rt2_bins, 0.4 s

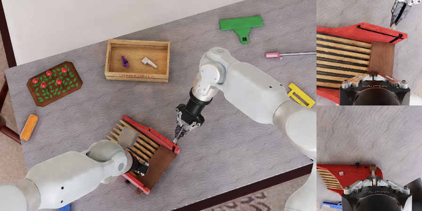R 481 -128 156, -37 45 -81, -76 -64 -1, 8. L 423 -12 121, 3 -35 -94, -66 -71 24, 0. Camera 164 15 1458, 32 -8 -95, -25 -97 0

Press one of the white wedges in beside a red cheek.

0 126 131 119 115 117 128 255 128 128 128 128 128 128 255
